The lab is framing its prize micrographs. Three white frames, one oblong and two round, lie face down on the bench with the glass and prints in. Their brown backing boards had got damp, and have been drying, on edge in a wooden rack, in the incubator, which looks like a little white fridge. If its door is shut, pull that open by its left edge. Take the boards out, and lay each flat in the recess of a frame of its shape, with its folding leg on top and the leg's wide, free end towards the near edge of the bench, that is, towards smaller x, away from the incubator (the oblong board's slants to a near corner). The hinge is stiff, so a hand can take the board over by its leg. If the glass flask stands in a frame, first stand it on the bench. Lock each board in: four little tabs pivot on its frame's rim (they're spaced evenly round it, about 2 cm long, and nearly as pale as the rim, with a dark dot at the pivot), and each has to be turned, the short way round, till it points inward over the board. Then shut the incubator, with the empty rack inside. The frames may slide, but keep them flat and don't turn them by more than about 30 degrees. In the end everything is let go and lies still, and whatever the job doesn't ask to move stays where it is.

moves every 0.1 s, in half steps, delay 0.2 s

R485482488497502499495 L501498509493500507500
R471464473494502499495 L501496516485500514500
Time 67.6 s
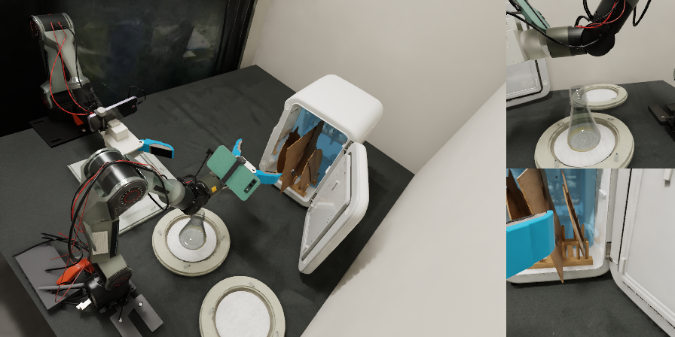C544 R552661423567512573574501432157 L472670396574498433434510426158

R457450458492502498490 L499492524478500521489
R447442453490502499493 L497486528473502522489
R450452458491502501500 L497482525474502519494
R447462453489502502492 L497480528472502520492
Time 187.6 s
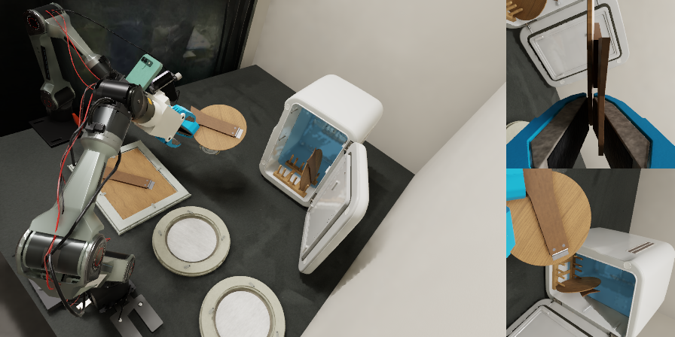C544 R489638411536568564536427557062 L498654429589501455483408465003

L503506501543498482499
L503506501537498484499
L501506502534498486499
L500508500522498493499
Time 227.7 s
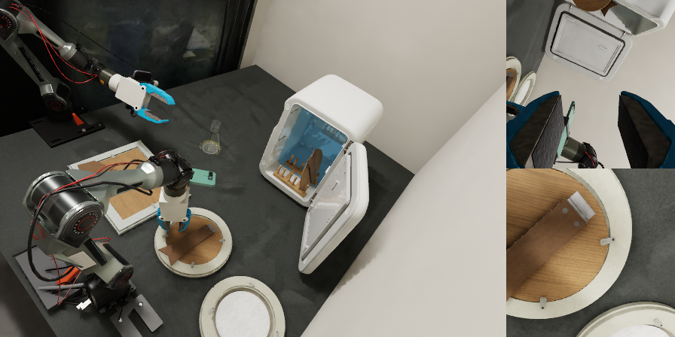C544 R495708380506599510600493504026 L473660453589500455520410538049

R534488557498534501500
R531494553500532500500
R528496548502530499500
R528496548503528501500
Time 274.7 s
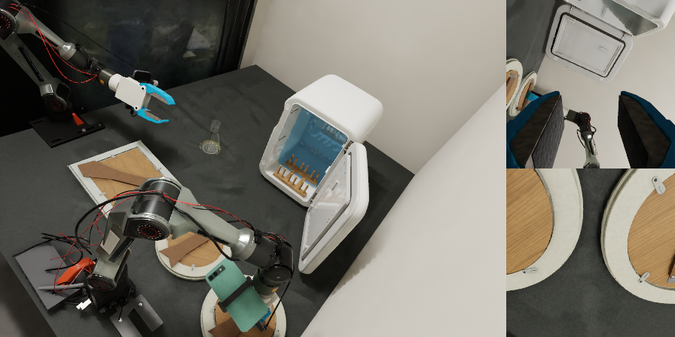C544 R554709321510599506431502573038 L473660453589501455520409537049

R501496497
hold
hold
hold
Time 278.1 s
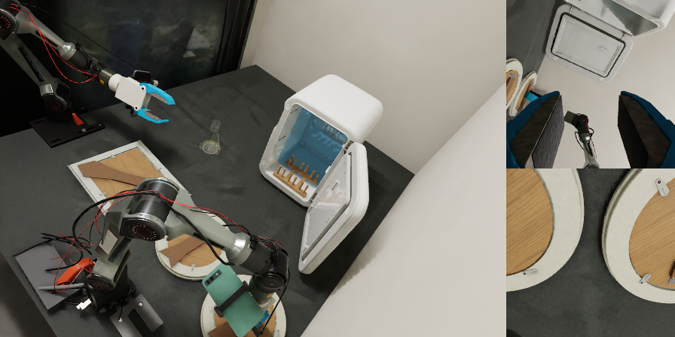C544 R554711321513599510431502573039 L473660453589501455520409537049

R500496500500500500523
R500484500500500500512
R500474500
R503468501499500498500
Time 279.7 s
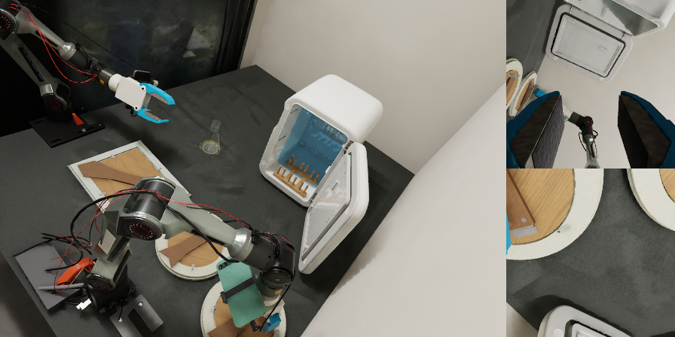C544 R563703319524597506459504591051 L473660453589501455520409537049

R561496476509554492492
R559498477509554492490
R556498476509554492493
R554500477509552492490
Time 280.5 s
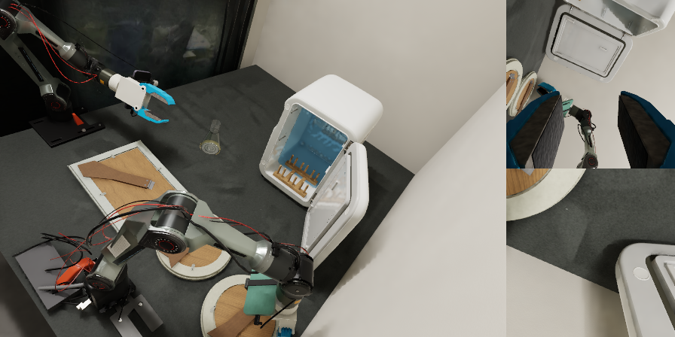C544 R578706313530595500514496599026 L473660453589501455520409537049

R522510491501516494500
R518508491501512494500
R510512494501508497500
R507514496
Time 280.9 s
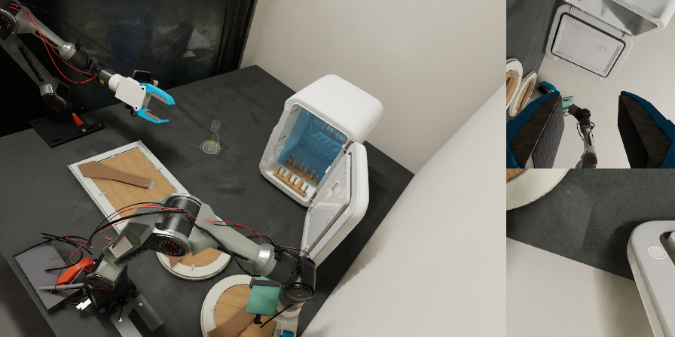C544 R581707311532595498523494597026 L473660453589501455520409537049

R507516496
R507514496
R507508496
R507502496
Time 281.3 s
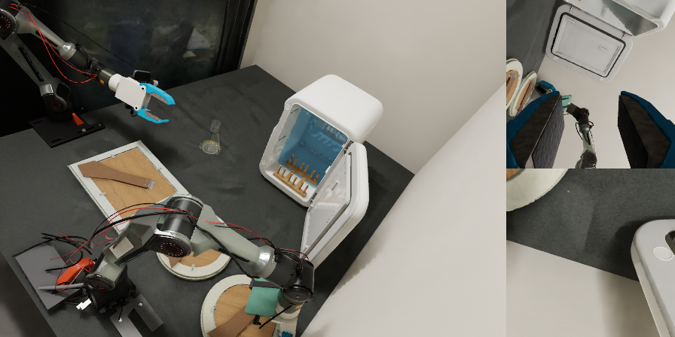C544 R581709311532595498524494597026 L473660453589501455520409537049

R505500497
R505500497
R505500497
R505500497
R502502496
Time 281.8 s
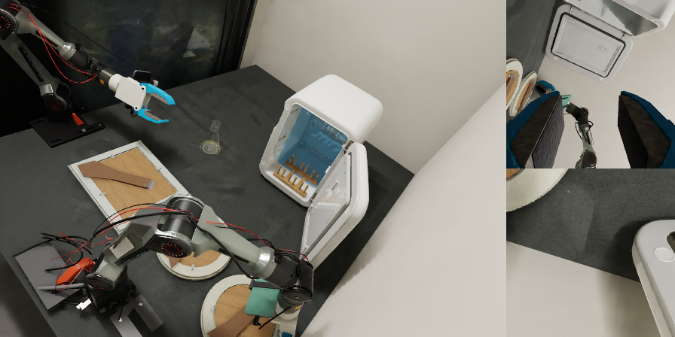C544 R581710311532595498525494597026 L473660453589501455520409537049

hold
hold
hold
hold
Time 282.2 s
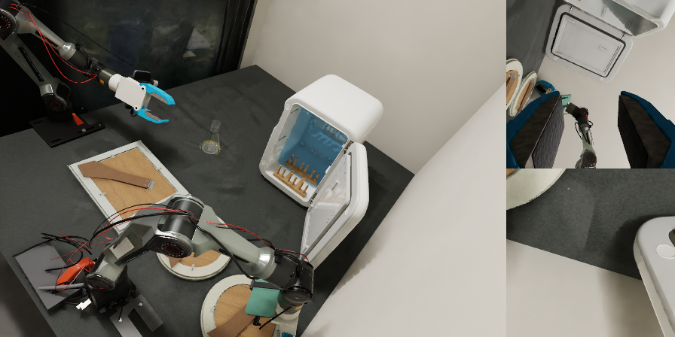C544 R582710311533594498525493596026 L473660453589501455520409537049

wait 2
R503506501
R507512500
R507510500
R504510500
R503510501
R503510501
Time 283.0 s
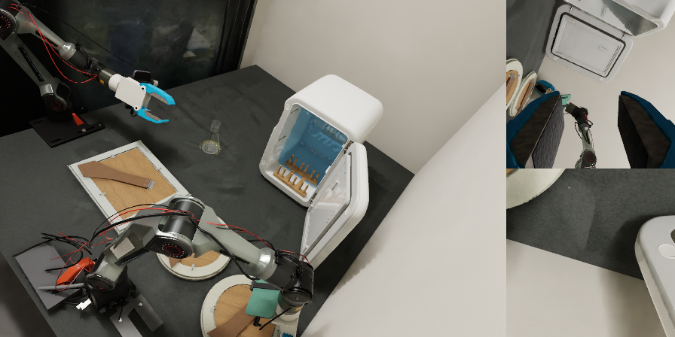C544 R582710310533594498526493596026 L473660453589501455520409537049

R498510501
R494510502
R490510504
R486510504
R482510502
R479510504500502504500
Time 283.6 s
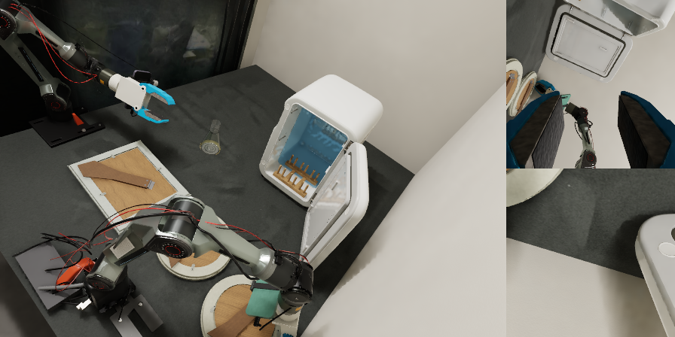C544 R582710310534594497526493596025 L473660453589501455520409537049

R476512503500504504500
R473512503502506506500
R471512507502506506500
R468512509502508506500
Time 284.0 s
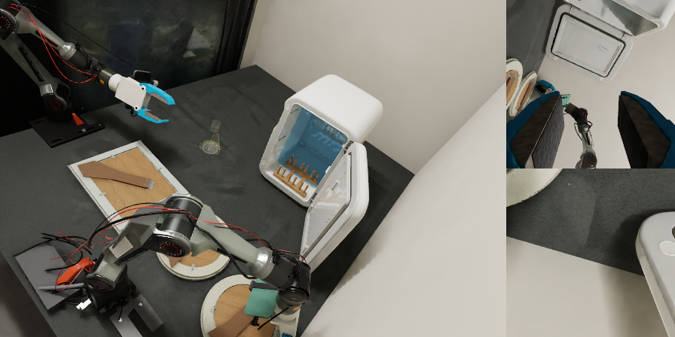C544 R582710310536593497527493596025 L473660453589501455520409537049

R467512511503506508500
R465512512501502509500
R466512514501500509500
R466514517501498509500
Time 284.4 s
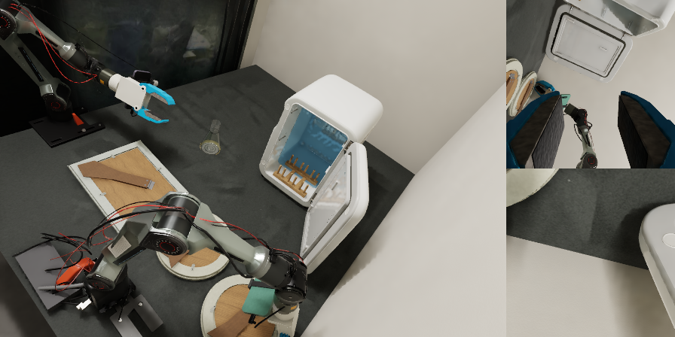C544 R582710310537593496531492595025 L473660453589501455520409537049

R468512520501498509500
R469512522501498509500
R470512524501498509500
R470514524501498509500
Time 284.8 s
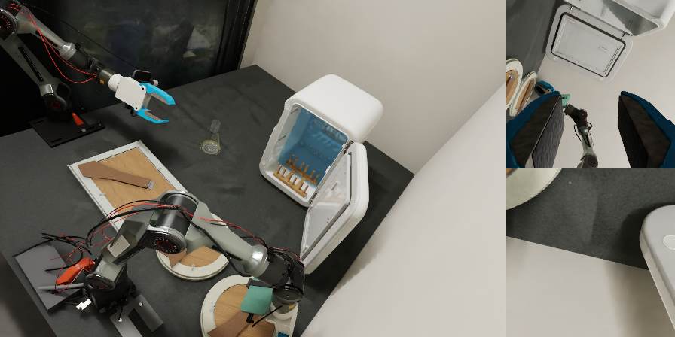C544 R581710310537593495532492594025 L473660453589501455520409537049

R470512524501496509500
R469512526501496509500
R471512525502496511500
R472512523504498510500
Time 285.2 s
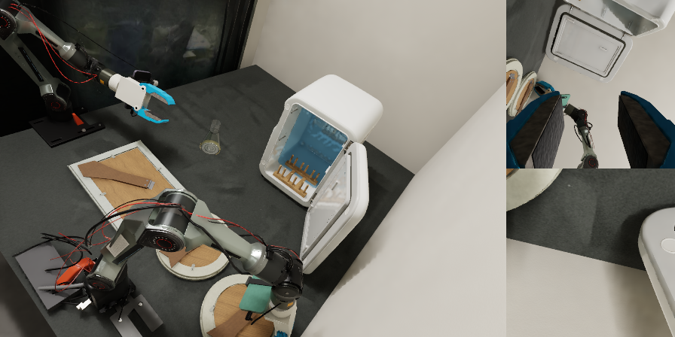C544 R580710311537593494532493594025 L473660453589501455520409537049

R473512522504498510500
R475512520504498510500
R473510517503498508500
R472508515503498508500
R474504514503498508500
R476500515503498508500
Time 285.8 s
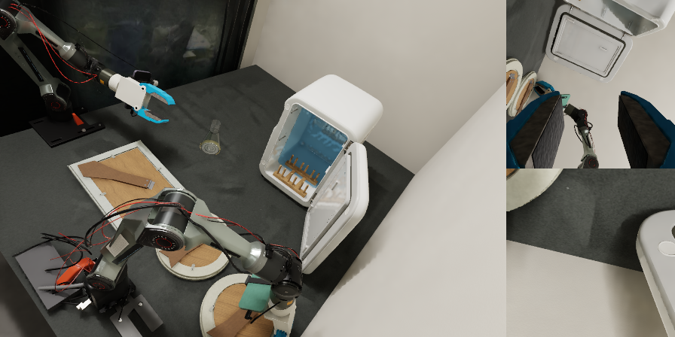C544 R580710311537593494532493595025 L473660453589501455520409537049

R474490512503500508500
R475478509503502508500
R469468496506514506500
R468456483507526500500
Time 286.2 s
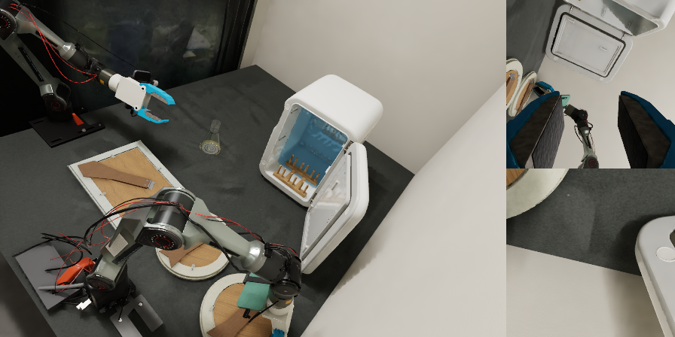C544 R577710312534594495532493594025 L473660453589501455520409537049

R468448468508538497500
R463450457508546495500
R456462452511550498500
R452470454509550499500
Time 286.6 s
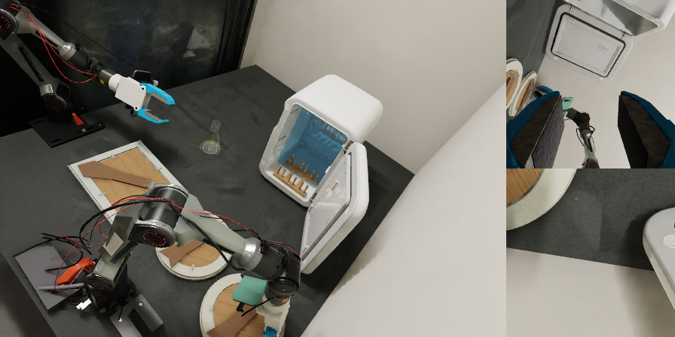C544 R571706310530595494545491589025 L473660453589501455520409537049

R453476456510550501500
R453478456510550501500
R455484455511550502500
R454488458509550504500
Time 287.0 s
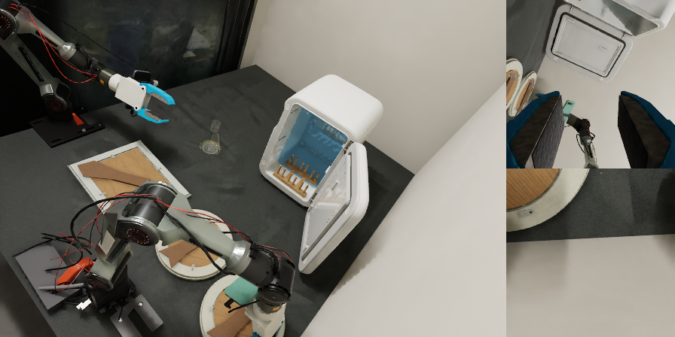C544 R563704303526596492568488572025 L473660453589501455520409537049

R455494460510550505500
R455498460510550505500
R457502461509548506500
R461506465509542506500
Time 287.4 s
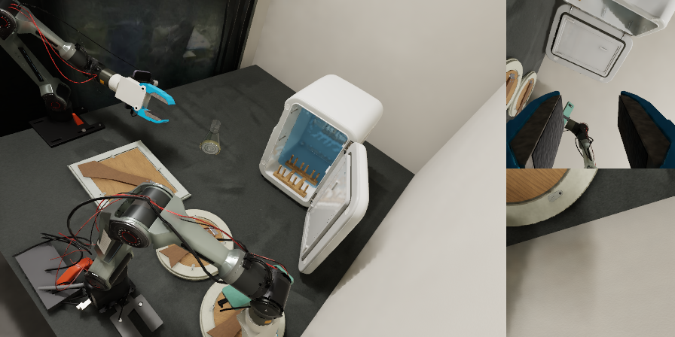C544 R556704296521597490586487550025 L473660453589501455520409537049

R471506476506530506500
R478512483506520506500
R484518489506514506500
R487518491504512507500
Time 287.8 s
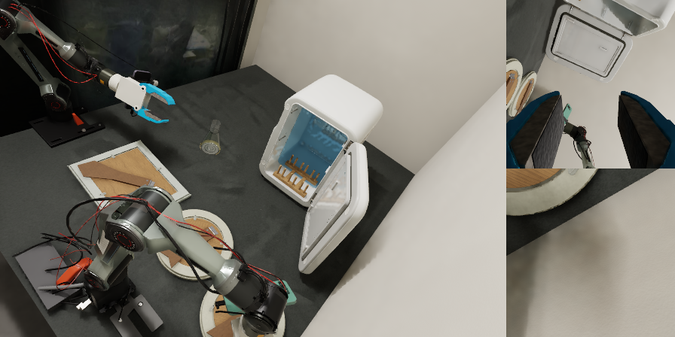C544 R551705291515598490595488530025 L473660453589501455520409537049

R489516493503510505500
R491514494502506503500
R494514494
R497516495502502503500
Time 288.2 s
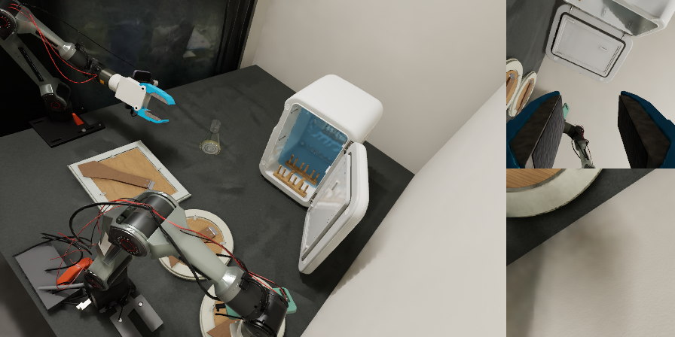C544 R549708290512599492597491524025 L473660453589501455520409537049

R500512496
R503504493
R505496492
R506494491
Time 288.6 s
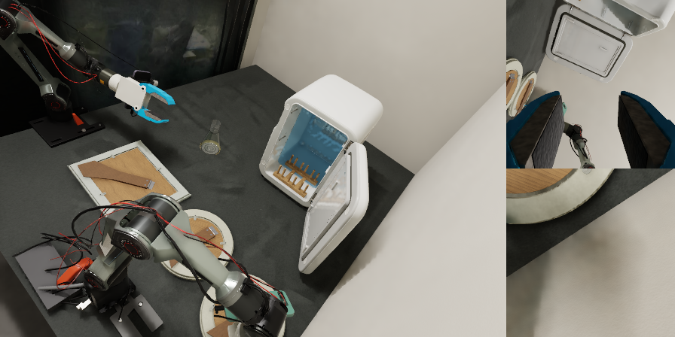C544 R547711291508599493597493523025 L473660453589501455520409537049

R506494491
R506494491
R507494493
R507494496
R505496497
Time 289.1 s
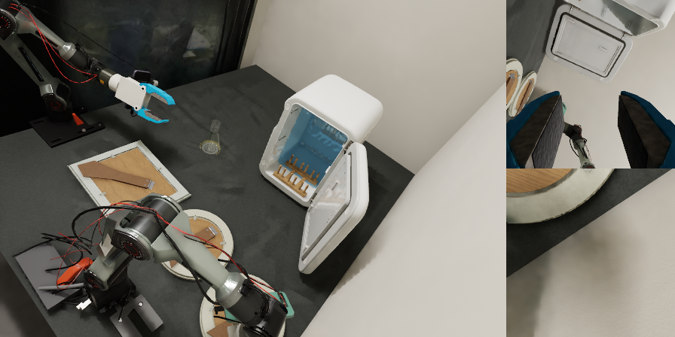C544 R547711290508599494597493522025 L473660453589501455520409537049

R503498498
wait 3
R503504501
R504510502
R502510503
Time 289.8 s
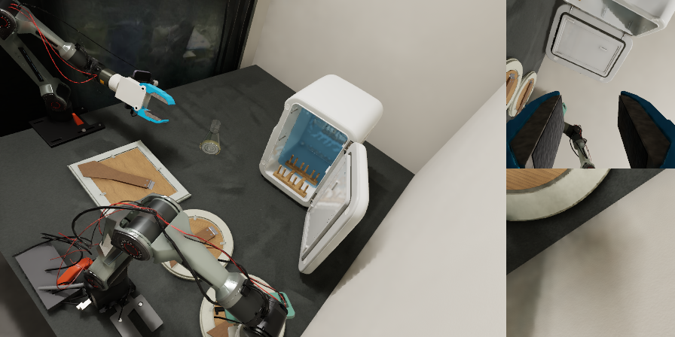C544 R547711290509599493597493522025 L473660453589501455520409537049

R498510504
R494510506
R493510507
R490510511
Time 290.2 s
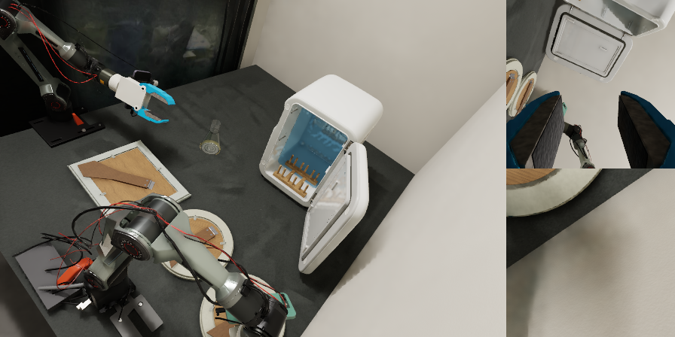C544 R549711289511599492597491522025 L473660453589501455520409537049

R490510514
R491510515
R491508515
R489508516501504502500
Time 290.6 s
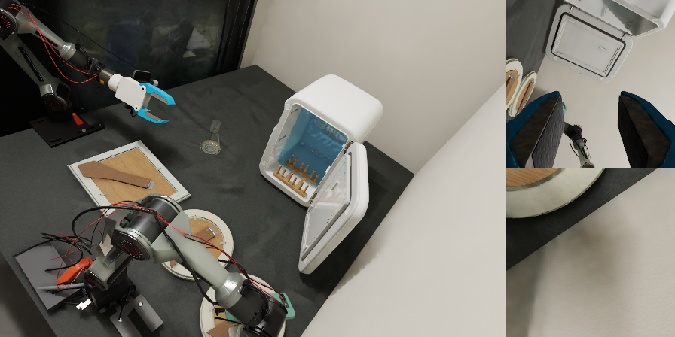C544 R548711289511599492597491522025 L473660453589501455520409537049

R487508520502508503500
R485508521502522503500
R482510521502532503500
R481508519502538503500
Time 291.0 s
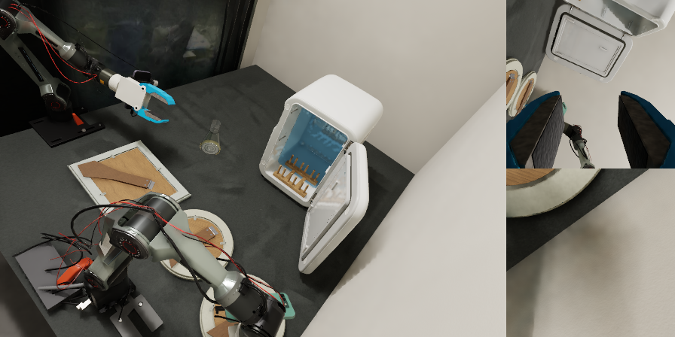C544 R548711290511599492598491518025 L473660453589501455520409537049

R481508519505540504500
R483508518505540504500
R483508518503542505500
R484508520503538505500
